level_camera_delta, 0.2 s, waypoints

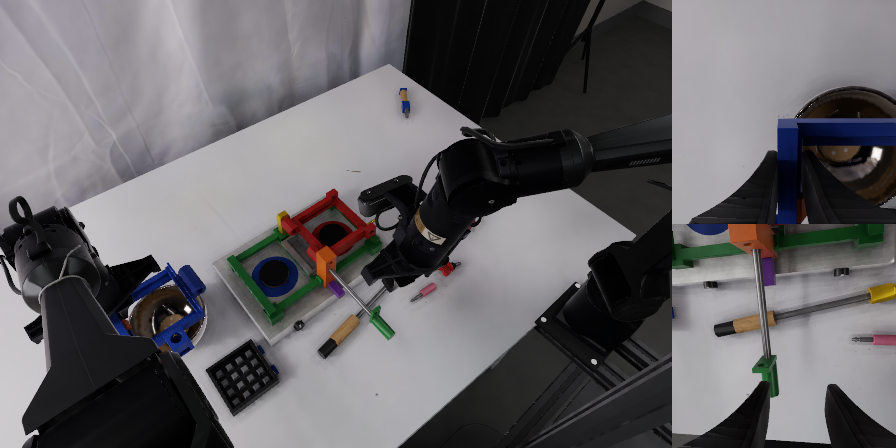R 90 531 316, -20 98 6, 84 14 53, 35. L -319 566 274, -14 98 12, 75 3 66, 14. Camera 697, 0 79 61, 100 0 0

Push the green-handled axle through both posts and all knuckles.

R489526476504492490501 L525502532503501503486
